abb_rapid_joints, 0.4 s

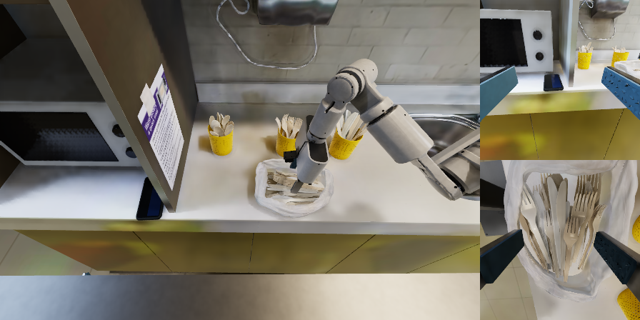R joints -31 83 46 -74 49 109 -38, 449 -169 103, 1 11 -99, 99 -11 0, 81. L joints -29 -65 149 -107 145 76 -119, 159 280 135, 100 -9 1, -9 -100 0, 94. Torso joints 308. Base. Head 0 52. Camera 60 -1 681, 62 0 -78, -1 -100 0
T_ROB_R: MoveAbsJ [-30.9,82.6,46.0,-74.0,49.3,109.4,-38.4], vmax, fine, tool0;
T_ROB_R: g_MoveTo 81.5;
T_ROB_L: MoveAbsJ [-29.3,-65.5,149.0,-106.6,145.0,75.9,-119.3], vmax, fine, tool0;
T_ROB_L: g_MoveTo 94.0;
Set_torso [308.1];
Set_base [0.0,0.0,0.0];
Set_head [0.0,51.6];

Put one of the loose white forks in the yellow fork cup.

T_ROB_R: MoveAbsJ [-32.6,82.6,45.4,-76.3,49.5,108.9,-37.7], vmax, fine, tool0;
T_ROB_R: g_MoveTo 77.0;
